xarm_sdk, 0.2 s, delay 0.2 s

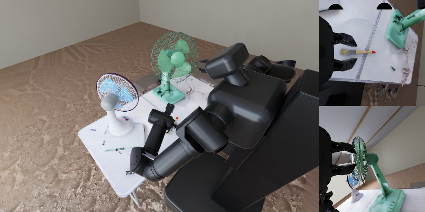R 359 -412 348, 84 50 19, -9 47 -88, 40. L 304 -21 43, 11 -49 -87, -97 -23 0, 50. Camera -74 558 945, 46 -53 -71, -76 -65 0
right.set_servo_cartesian([359.3, -411.7, 347.7, -78.0, 26.2, -53.7])
right.set_gripper_position(319)
left.set_servo_cartesian([304.0, -21.1, 43.3, 180.0, -30.0, -76.7])
left.set_gripper_position(398)

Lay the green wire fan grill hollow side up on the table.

right.set_servo_cartesian([364.8, -409.4, 348.1, -77.9, 26.2, -53.6])
right.set_gripper_position(311)
left.set_servo_cartesian([305.5, -26.3, 34.1, 179.9, -30.1, -76.7])
left.set_gripper_position(395)
